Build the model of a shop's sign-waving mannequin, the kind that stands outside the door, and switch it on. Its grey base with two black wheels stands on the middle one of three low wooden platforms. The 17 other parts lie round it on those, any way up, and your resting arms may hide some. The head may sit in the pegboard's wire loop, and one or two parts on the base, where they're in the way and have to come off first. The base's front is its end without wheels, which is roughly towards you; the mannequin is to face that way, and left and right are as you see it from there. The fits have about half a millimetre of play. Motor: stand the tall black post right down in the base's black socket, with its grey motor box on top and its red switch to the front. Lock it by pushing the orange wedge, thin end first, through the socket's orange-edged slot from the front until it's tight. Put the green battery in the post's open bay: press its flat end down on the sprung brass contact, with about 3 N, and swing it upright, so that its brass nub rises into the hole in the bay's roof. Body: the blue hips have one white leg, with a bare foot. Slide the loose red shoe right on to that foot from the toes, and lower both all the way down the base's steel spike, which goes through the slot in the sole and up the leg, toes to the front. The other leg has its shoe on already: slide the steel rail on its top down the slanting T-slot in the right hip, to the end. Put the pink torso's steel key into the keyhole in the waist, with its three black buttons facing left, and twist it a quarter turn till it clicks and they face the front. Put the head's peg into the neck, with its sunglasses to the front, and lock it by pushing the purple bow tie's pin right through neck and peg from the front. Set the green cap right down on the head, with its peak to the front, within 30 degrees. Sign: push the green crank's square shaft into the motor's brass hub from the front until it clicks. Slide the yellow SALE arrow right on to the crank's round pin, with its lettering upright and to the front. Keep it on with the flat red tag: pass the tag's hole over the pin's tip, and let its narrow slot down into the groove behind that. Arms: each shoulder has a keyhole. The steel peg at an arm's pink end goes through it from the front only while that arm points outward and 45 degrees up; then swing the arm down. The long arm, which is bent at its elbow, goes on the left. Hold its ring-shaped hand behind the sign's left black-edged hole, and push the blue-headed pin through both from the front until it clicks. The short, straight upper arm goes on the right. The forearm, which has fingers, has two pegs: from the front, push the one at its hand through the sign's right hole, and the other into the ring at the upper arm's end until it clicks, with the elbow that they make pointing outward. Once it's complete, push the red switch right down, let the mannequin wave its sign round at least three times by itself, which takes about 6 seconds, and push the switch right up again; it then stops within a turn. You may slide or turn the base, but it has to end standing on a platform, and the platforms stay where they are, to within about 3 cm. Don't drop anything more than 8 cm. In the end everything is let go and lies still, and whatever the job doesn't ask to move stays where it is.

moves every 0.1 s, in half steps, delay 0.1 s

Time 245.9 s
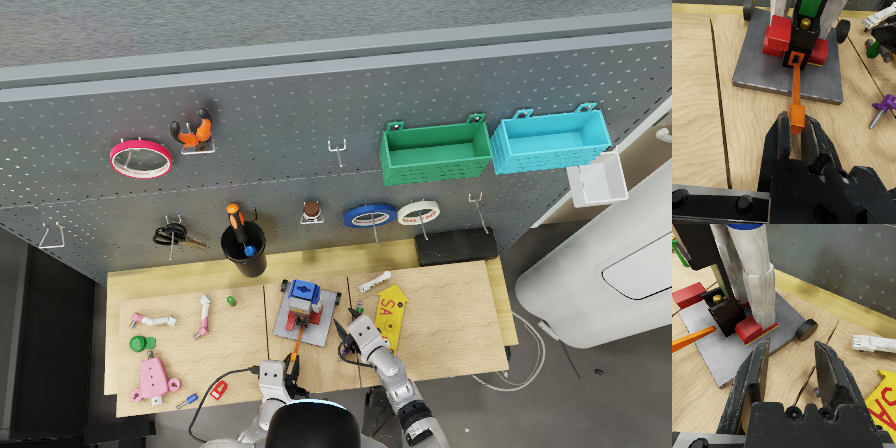C569 R502789306444542572579502561037e542750236 L476798287522550584597494478012e438750220

hold
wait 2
L500498504
L503498510
L504498516
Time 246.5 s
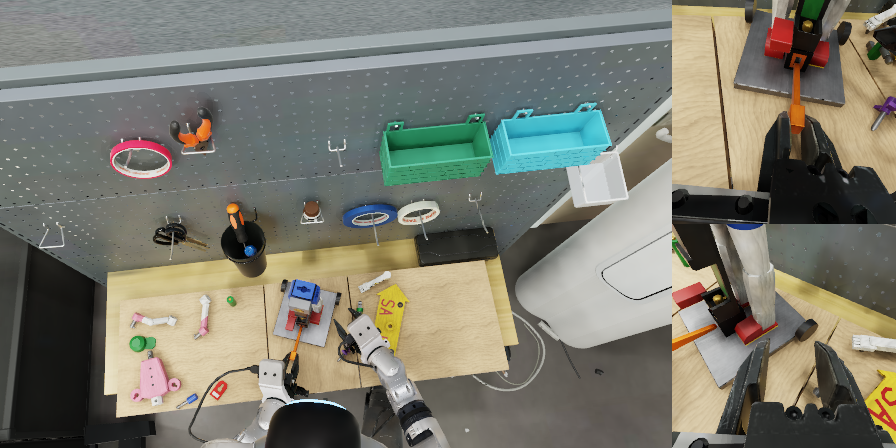C569 R502789306444542572579502561037e542750236 L476798288522549584597494478012e438750221

L504500516
L503502510
hold
hold
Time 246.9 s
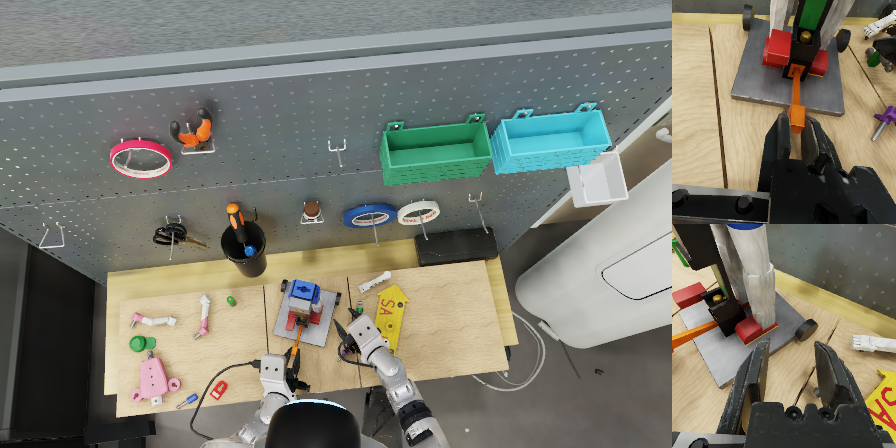C569 R502789306444542572579502561037e542750236 L477798290522549584597494478012e438751223

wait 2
L503502510
L506502520
L504504525
L505504522
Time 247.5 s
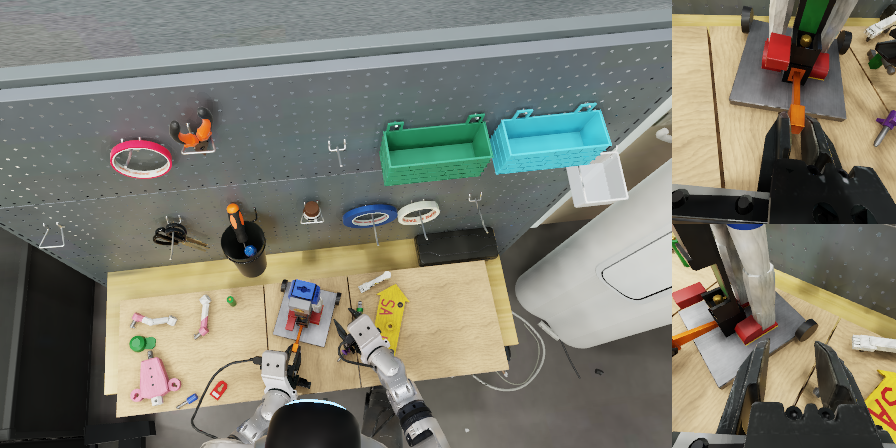C569 R502789306444542572579502561037e542750236 L477798293522549584597494478012e439752224

L503504519
L503504519
L503502519
L503502519
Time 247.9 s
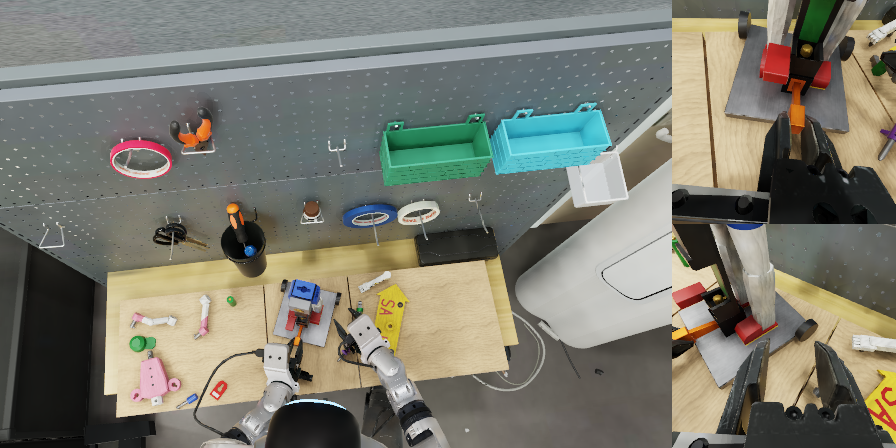C569 R502789306444542572579502561037e542750236 L478799296522549584597494478012e440753227

L502500512
L502502512
L501500515
L502500517
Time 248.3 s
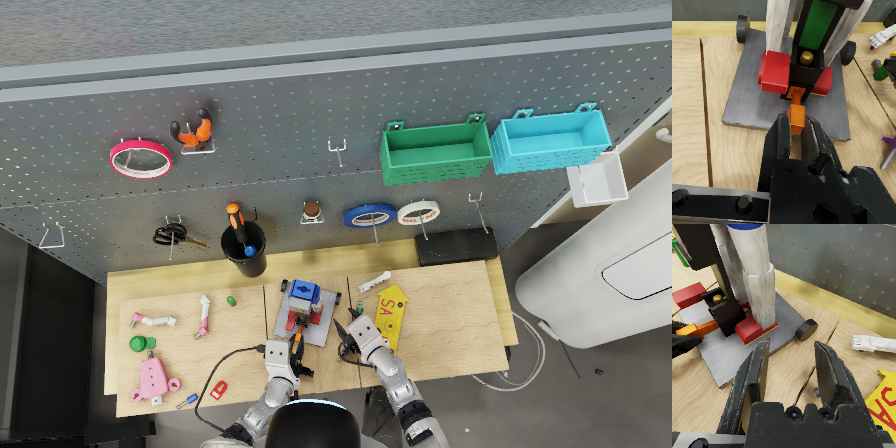C569 R502789306444542572579502561037e542750236 L479799298522549584597494478012e441753228

L501500511
L500498509
L499498507
L499498507
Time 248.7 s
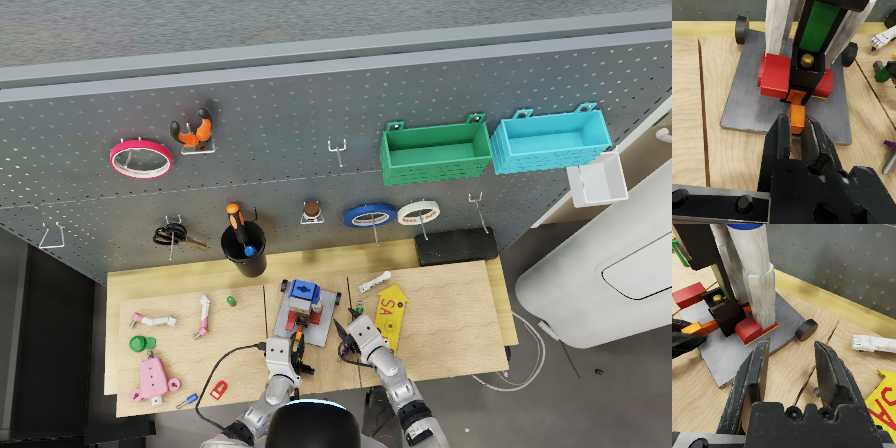C569 R502789306444542572579502561037e542750236 L479799298522550584597494478012e441753229

L499498507
L499498507
L499498507
L499498507
L499498507
L499498507
L499498507
L499498507
L499498507
L500498504500500500514
L499498503500500500511
L498494492500500500509
L495488482
L497488486
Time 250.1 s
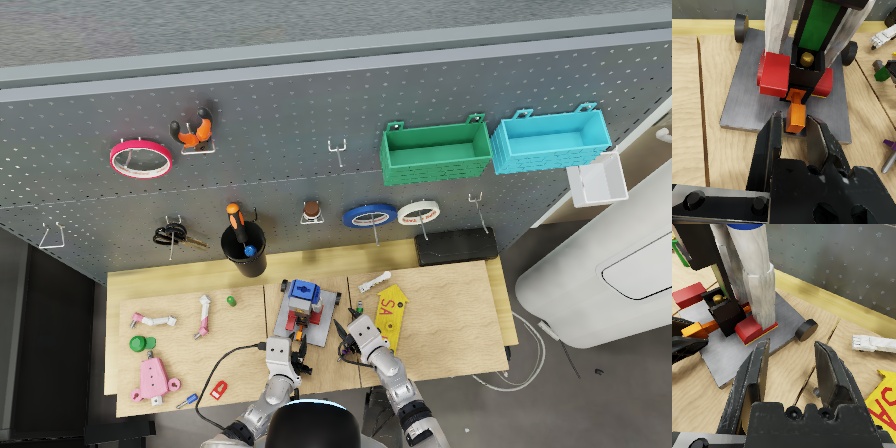C569 R502789306444542572579502561037e542750236 L479799297522550584597493478021e441753228

L497488486
L498488488
L496488484
L497488486
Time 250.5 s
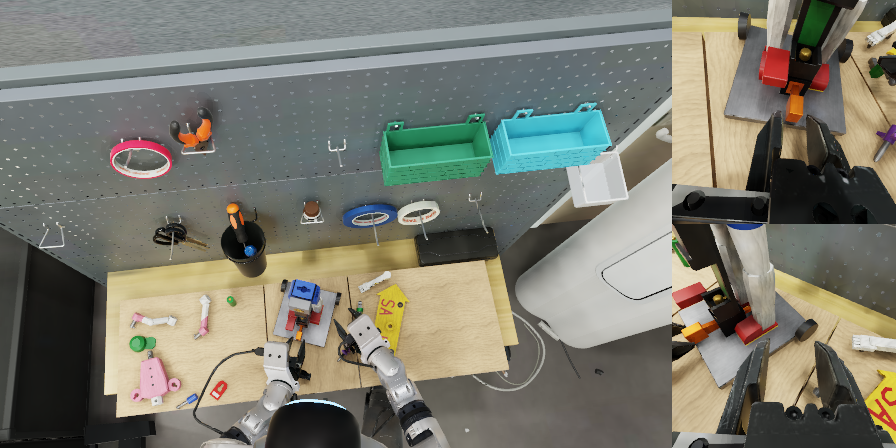C569 R502789306444542572579502561037e542750236 L478797295522550584597493478021e439752226

L497490486
L497488486
L496490488
L498494492
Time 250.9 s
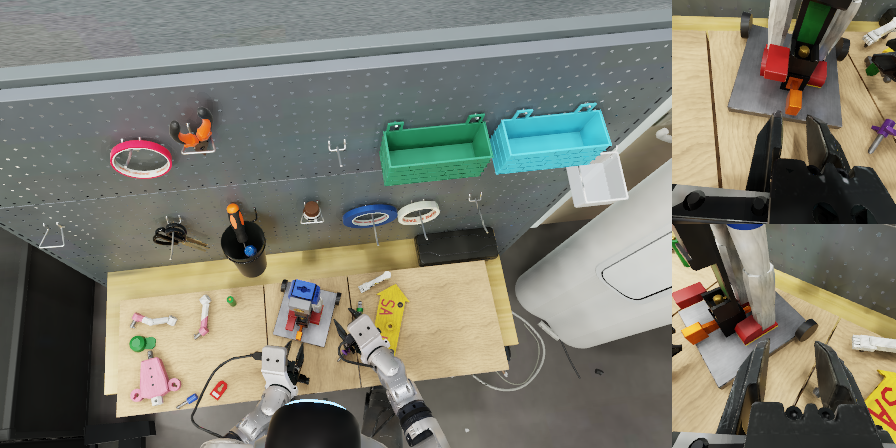C569 R502789306444542572579502561037e542750236 L477796292522550583597493479021e438751224

L501496497
hold
hold
hold
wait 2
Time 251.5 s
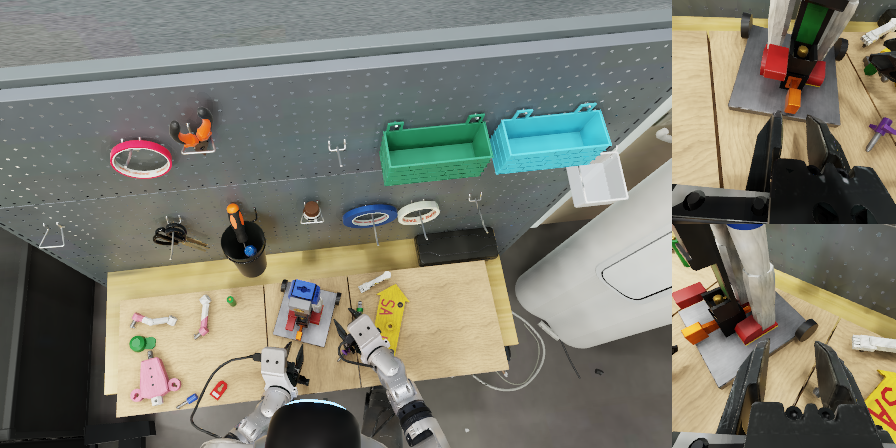C569 R502789306444542572579502561037e542750236 L478795292522550584597493478021e438751224

hold
hold
hold
L462490504501488506500
L426478509501474511500
